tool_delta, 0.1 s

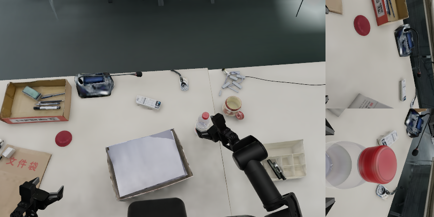R 181 1209 433, -52 58 62, 77 0 64, 91. L -485 1134 151, 23 60 76, 95 2 -30, 107. Camera 1325, -1 92 39, 100 2 0

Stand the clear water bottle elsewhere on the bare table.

R501499507500501500499
